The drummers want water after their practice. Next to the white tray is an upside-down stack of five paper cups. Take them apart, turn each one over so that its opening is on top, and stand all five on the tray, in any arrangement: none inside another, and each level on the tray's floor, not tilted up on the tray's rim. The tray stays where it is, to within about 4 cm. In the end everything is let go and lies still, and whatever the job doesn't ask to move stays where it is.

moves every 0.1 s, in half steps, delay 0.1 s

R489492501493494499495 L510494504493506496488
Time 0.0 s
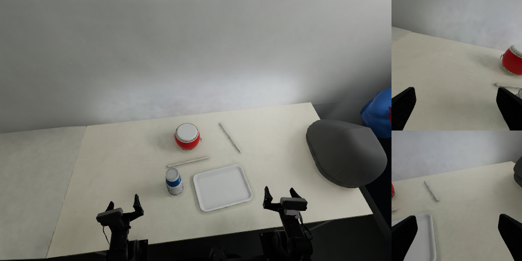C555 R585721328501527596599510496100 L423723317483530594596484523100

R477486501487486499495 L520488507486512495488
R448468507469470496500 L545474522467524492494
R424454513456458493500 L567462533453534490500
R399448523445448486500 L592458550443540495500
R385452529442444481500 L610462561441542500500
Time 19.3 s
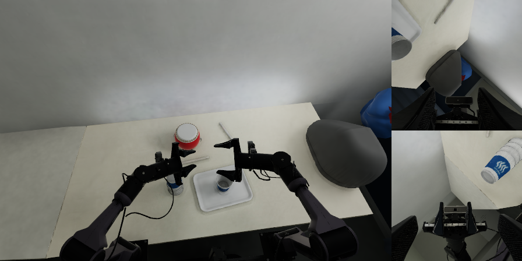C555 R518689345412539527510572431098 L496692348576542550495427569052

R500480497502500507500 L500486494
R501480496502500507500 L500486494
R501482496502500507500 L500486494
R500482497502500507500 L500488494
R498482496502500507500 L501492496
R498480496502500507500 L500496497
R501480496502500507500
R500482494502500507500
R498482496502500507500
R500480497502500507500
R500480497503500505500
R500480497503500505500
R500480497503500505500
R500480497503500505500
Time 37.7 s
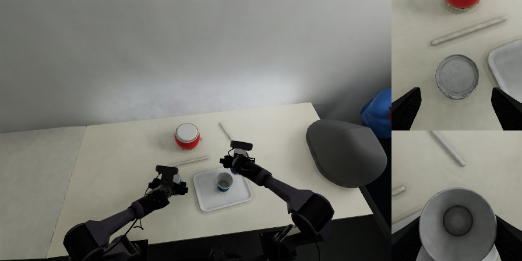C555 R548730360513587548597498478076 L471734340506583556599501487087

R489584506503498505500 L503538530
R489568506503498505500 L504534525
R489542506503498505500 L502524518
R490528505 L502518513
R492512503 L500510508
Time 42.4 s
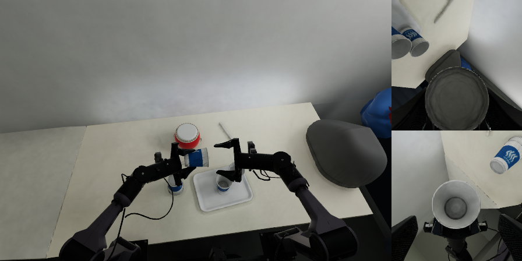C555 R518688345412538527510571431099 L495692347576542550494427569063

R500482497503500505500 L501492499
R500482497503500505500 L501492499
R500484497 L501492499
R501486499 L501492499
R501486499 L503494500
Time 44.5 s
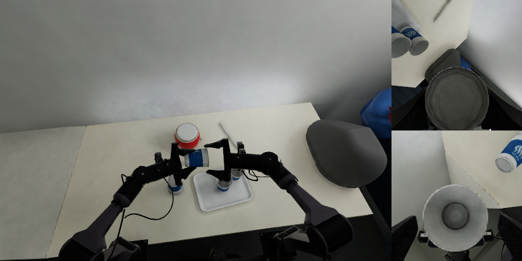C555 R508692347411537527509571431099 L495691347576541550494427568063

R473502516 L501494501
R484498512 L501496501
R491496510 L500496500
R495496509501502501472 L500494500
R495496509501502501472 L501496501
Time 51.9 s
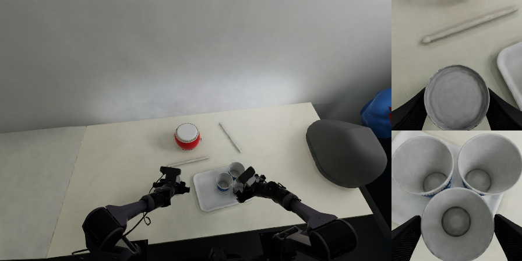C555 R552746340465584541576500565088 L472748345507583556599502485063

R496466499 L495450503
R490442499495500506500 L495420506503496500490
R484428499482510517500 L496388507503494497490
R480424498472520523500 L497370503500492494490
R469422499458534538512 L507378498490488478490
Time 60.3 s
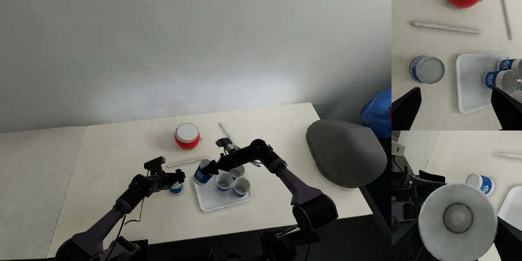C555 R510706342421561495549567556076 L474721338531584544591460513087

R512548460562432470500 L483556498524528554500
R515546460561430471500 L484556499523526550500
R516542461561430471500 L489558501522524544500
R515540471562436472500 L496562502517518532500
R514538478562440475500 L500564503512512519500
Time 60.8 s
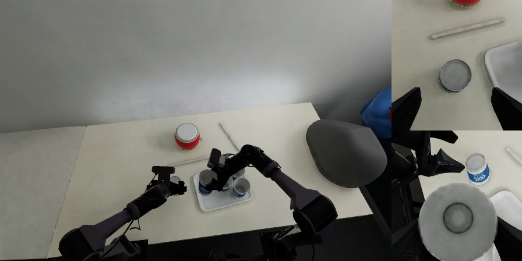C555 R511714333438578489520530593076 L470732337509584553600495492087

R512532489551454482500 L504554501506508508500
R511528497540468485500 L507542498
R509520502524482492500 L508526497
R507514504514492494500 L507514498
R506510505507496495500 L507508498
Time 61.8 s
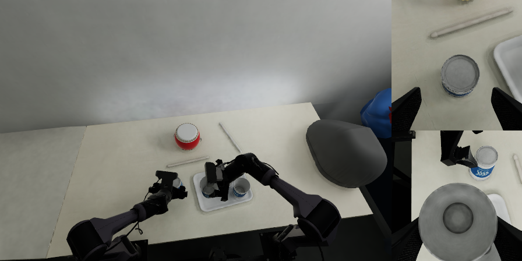C555 R512718329448585495495502600076 L469740338506582557599502488087

R505508507 L504508498
R504508504 L505506497
R504508504 L503506497
R504508504 L503506497
R504508504 L503506497
R504508504 L503506497
R504508504 L503506497
R503506503 L503506497
R500502503 L503506497
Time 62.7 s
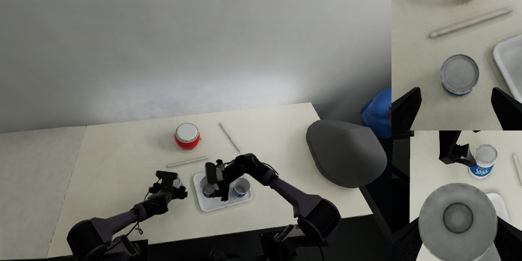C555 R513718330449586496494501600076 L470740338506582557599501487087

R501500501 L503504500
R500500500
hold
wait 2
R504508501 L501504501
R511516502 L502506504
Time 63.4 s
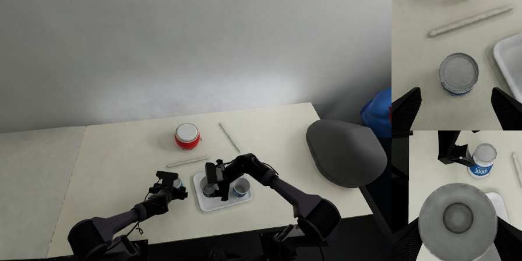C555 R513719330449586497494500600076 L470741338506583556599502487087

R514540502500500503500 L502514513
R514560505 L501522517
R507580507497502506500 L501530523
R500592506497504506500 L500536527
R496596507 L500536527
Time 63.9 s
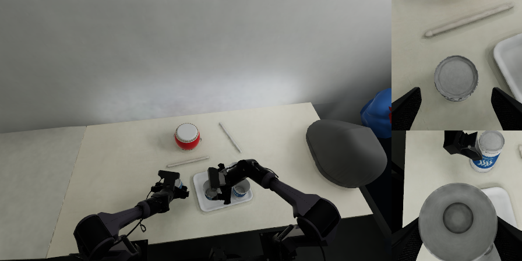C555 R516727330449586497492499600076 L471744340507583556599502486087

R496592507 L500534527
R496574507 L498530523
R497560506 L498524520
R499540504 L498516514
R500528503 L498510511
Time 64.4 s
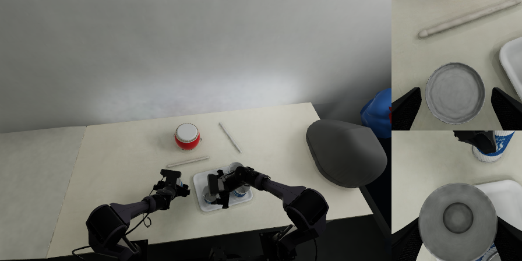C555 R516744330447585497493499600076 L472752344507583556599501485087

R499516501 L496504510
R499510501 L496500507
R500508500496504499514 L495498506500498500464
R500508500496504499512 L495498506500496500464
R500506500496504499507 L495498506500498500478
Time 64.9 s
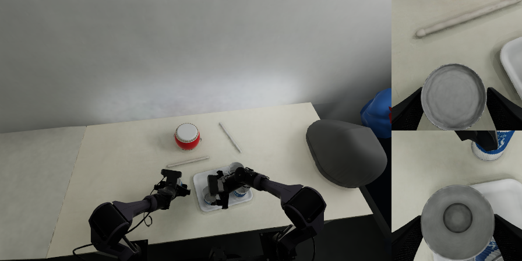C555 R515746330447585498493498600084 L472753345508583555599501485068

R501508499 L497496506500498500488
R500508497 L497496506500498500488
R500508497 L497496506501498499488
R500496497 L496490504
R500484497 L496484504
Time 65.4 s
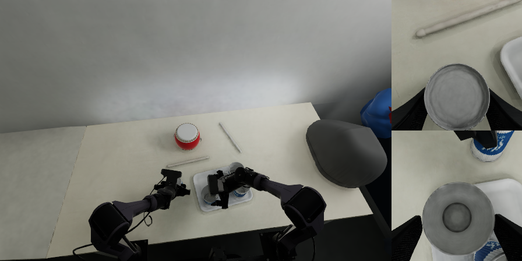C555 R515746331447585498493498600087 L472753345508583555599501484063

R501458499492506500500 L493462505501496501490
R500432500489508503500 L495440506
R500420503469524510500 L495410509503494500490
R503420505454538515500 L493394507503494500490
R505424510439552520512 L499386501498492493490
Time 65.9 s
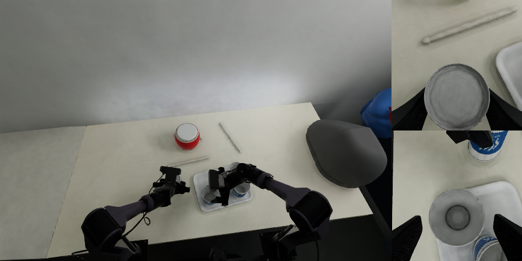C555 R515739331446584497498502600087 L472747345507583556599501485063

R502422510430560524512 L503388497492490485490
R498420514428566527506 L515400495484484467490
R497420519428568527500 L524414494479476452490
R497420527431570529500 L534422498475470438490
R499422537434572529500 L538424499474466431490
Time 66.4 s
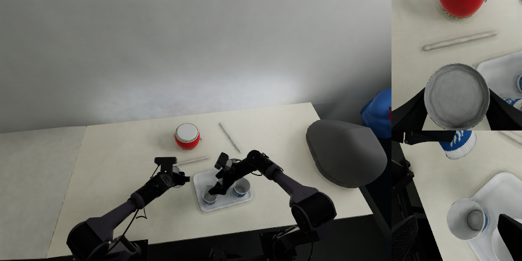C555 R517725335431572490538549578099 L474726345516585550599483498063

R499420540435574530500 L543422500472464426490
R499420540434574532500 L544420499473464425490
R500418530431572532500 L545418500473464425490
R503418521428568535500 L544416502475464424490
R502418507424562537500 L545412503475464424490
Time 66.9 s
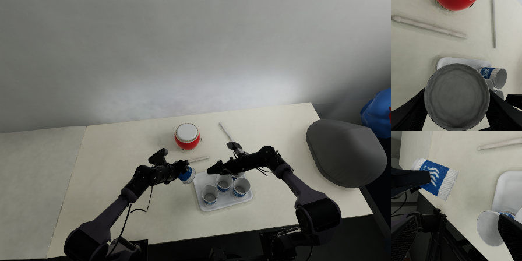C555 R518711343417556503555580524099 L482714345544580541576442530063

R501416499423558538500 L544410505476464422490
R498416493421554537500 L544408505476464422490
R498416493421552537500 L543408506476462422490
R500422500425554535500 L536412508478462426490
R502428510429556531500 L532418507478464429490
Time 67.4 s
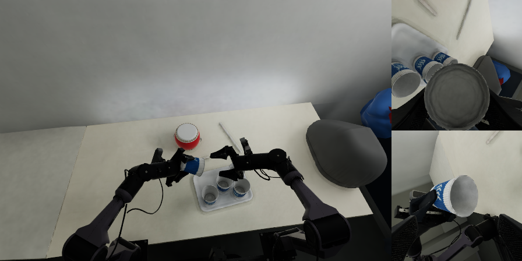C555 R518695342410541515533586462099 L492701346569559542530424557063

R504446514446546524500 L522436506483472444490
R502460513460534518500 L514448505486478458490
R499474507478518513500 L510466501493488475490
R497480503489508509500 L504476498498494487490
R497484500496502504500 L501482496501498493490
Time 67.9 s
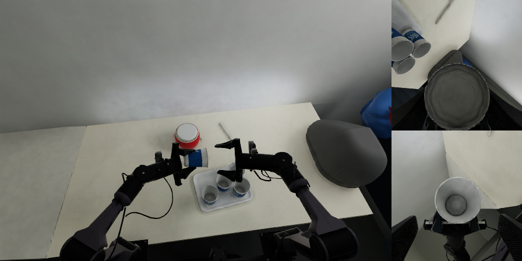C555 R519688344411537527510573432099 L496693347576543549496427568063

R497486500 L500484497
R497486500 L500484497
R497488500 L500484497
R497488500 L500484497
R497488500 L500486497
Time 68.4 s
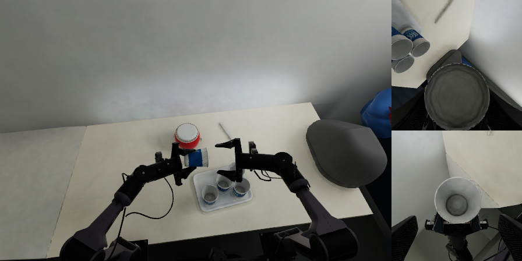C555 R519688344411537527509572431099 L496692347576542549495428569063

R497488500 L500488497
R497488500 L500492497
R497490500 L499494499
R497492500 L499494499
R499494499 L499496499
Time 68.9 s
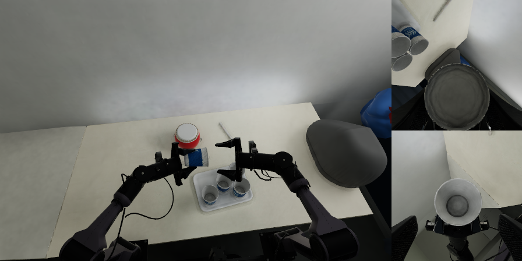C555 R519687345411537528508572431099 L496691347576541550494427569063

R499496499 L500496500
R499496499 L500496500
L499496499
L499496499
L500496500
L500496500
L500496500
L500496500
L499496499
L499496499
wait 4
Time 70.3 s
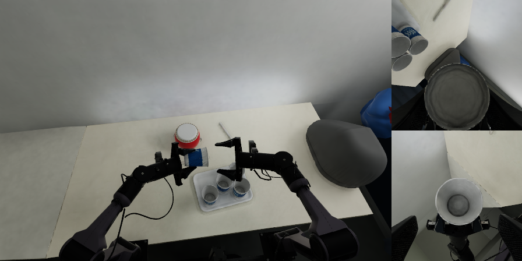C555 R519686345411536527508572431099 L496691347577541550494427568063

hold
R493504502
R485506505
R468512512501502501500
R457520521
R449526530
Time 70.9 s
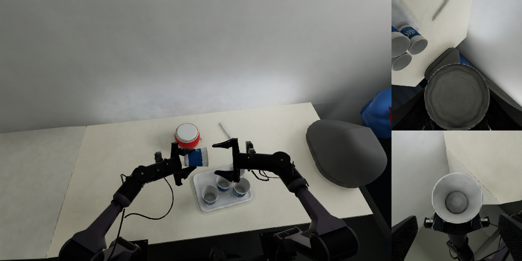C555 R516686343410535525509572431099 L496691347577540550494427568063

R446530530
R451528528
R458526526
R469522523
R478518518
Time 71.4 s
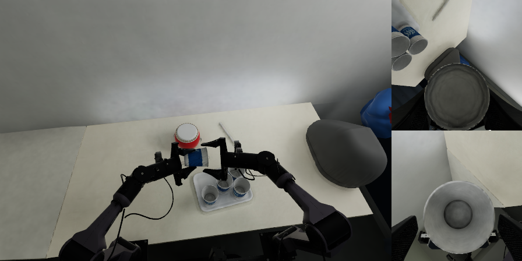C555 R506690347410535527508572431099 L496691347577540550494427568063

R489514515
R495512512
R499512510500504497472
R499512510500504497472
R501512511500502497485
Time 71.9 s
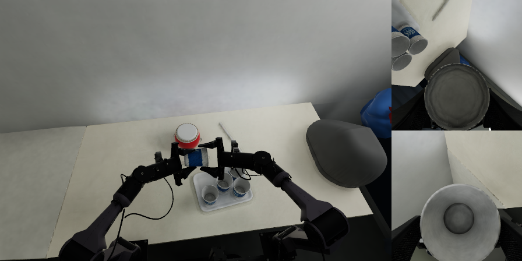C555 R503691348410535527507572431081 L496690347577540550494427568063

R501510511
R502510510
R500510508
R500510508500502497506 L501502499500500500525
R500510508 L501502499500500500525
R503510508 L489502498500500500517
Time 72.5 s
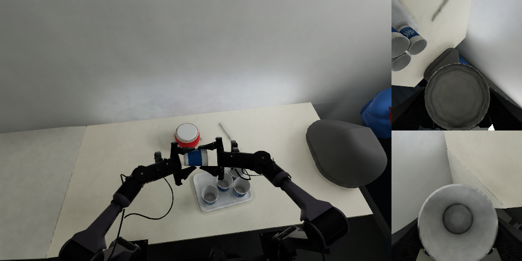C555 R503691348410535527507572431076 L495690347576540551494427568070

R509510508 L477500498
R517510508504500496500 L454500494502504504500
R527512508505498494500 L434500492503506508500
R524522506517486481500 L430508485513514525500
R520534502531476466500 L431516484522522541500
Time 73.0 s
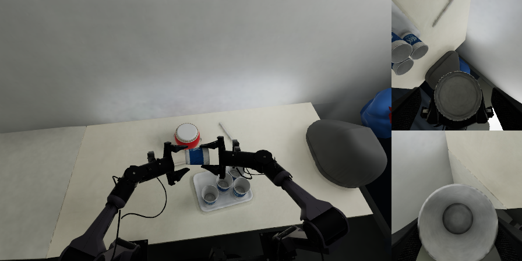C555 R504691349410534527507572431076 L489690347576541551495426567087

R513546501547462451500 L434524484530528559500
R509558505555454442500 L434526487536534570500
R507564507559450437500 L433524488540536576500
R507566507562448434500 L432524492541536577500
R507566504562448434500 L430524494540536579500
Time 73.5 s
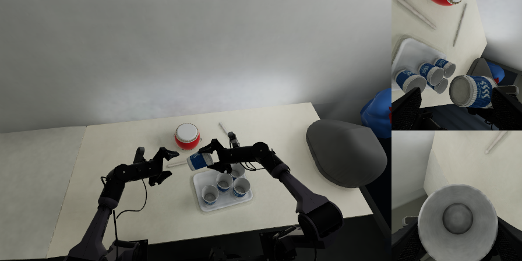C555 R507698350418555518547581465076 L474696344565560546540421546087

R506564505562446434500 L430522494541534580500
R507564507562446434500 L429522495543534578500
R509562511563446436500 L429520495543534578500
R509562514564448434500 L430522497543536578500
R508558518566448435500 L432524498541534577500
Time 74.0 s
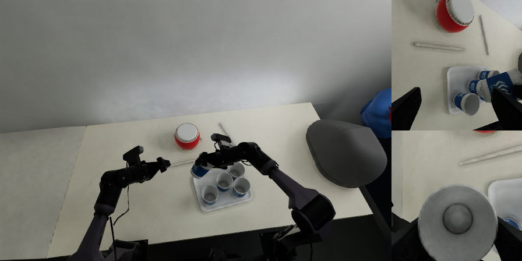C555 R508708349438577517578561514076 L461700342543575551581443515087

R506552524566450438500 L433522499540534576500
R506546527565450443500 L436518502539532573500
R501534525554460455500 L451512504532526558500
R501526523541470467500 L465506503525520541500
R501518517526482480500 L482500505515510522500
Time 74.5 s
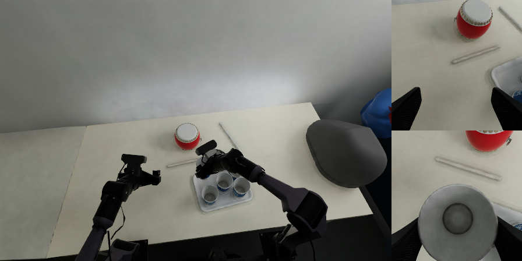C555 R509717351464587533580510559076 L448705341517576563598492483087

R499514513514490491500 L492496506509506511500
R499510510508496497500 L497494506506502505500
R498510509505496497500 L500494506
R499512507505496497500 L500494506
R499510507505496497500 L500494506
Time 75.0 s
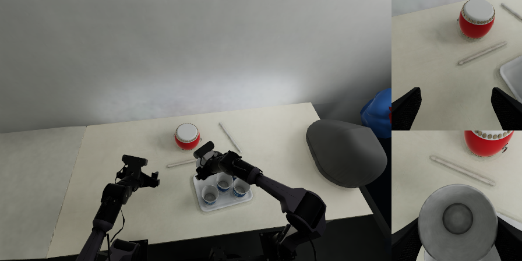C555 R509718352467587537577503563076 L447705341515575565598500478087

R499510507505496497500 L500494506
R498510509505496497500 L500494506
R498510509505496497500 L500494506
R499510507505498497500 L500494506
R499508507505498497500 L500494506
R499508510505498497500 L500494506
R499508510505498497500 L500494506
R500508508505498497500 L500496506
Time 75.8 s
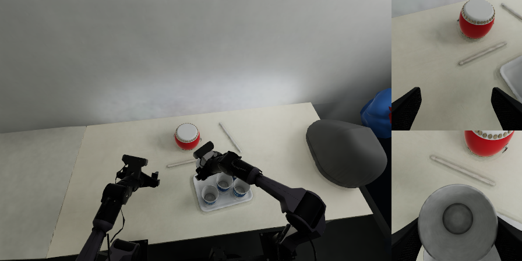C555 R509718352467587537577502564076 L447705341514574566598500478087

R500508508504498498500 L500496503
R499508507
R499508507
R499508507
R499508507
R499508507
R499508507
R499508507
R499508507
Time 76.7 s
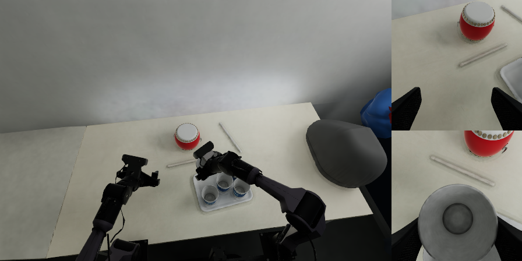C555 R509718352467587537577502564076 L447704341514573566598500479087

R499508507
R499508507
R500506506
R502504504
R502504504
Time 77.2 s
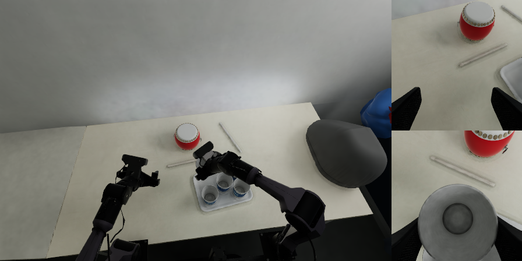C555 R509718352467587537577502564076 L447704341514573566598500479087

R500502503
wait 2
R504510501
R507518498503498500500
R510544495
R511560494504498501500
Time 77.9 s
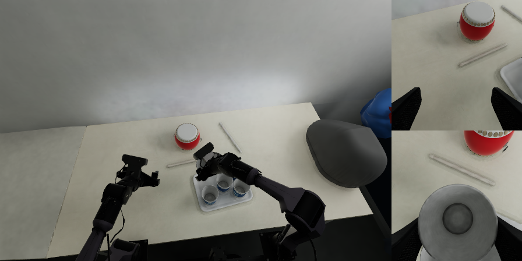C555 R510721352468587537577501564076 L447704341514573566598500479087

R507578498
R500588503
R496588504
R496584504
R497566503
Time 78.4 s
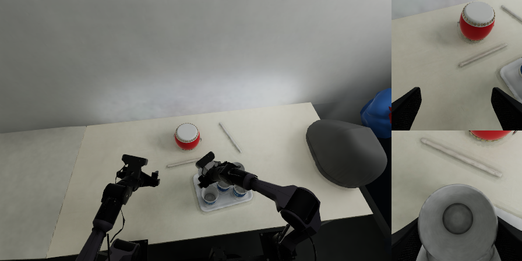C555 R511738351468586538576500565076 L447704341514573566598500479087

R496552502
R496532502
R496520502
R497510500
R499506499
